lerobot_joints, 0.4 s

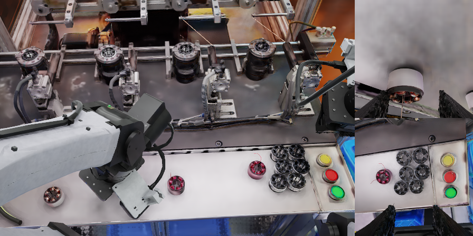R joints -3 57 60 -79 -4 8, 176 -217 181, 24 7 -97, -17 -98 -11, 37. L joints -35 72 32 -48 -25 99, 184 180 35, 28 31 -91, -72 69 2, 48. Camera -117 56 622, 60 -3 -80, -6 -100 0
{"right_j1.pos": -2.5, "right_j2.pos": 57.1, "right_j3.pos": 60.2, "right_j4.pos": -79.1, "right_j5.pos": -4.3, "right_j6.pos": 7.7, "right_grip.pos": 39, "left_j1.pos": -34.8, "left_j2.pos": 71.7, "left_j3.pos": 32.1, "left_j4.pos": -47.5, "left_j5.pos": -24.7, "left_j6.pos": 99.2, "left_grip.pos": 51}

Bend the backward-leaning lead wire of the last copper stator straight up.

{"right_j1.pos": -2.5, "right_j2.pos": 57.1, "right_j3.pos": 60.2, "right_j4.pos": -79.1, "right_j5.pos": -4.3, "right_j6.pos": 7.7, "right_grip.pos": 40, "left_j1.pos": -22.7, "left_j2.pos": 72.1, "left_j3.pos": 38.4, "left_j4.pos": -52.9, "left_j5.pos": -9.3, "left_j6.pos": 111.9, "left_grip.pos": 51}
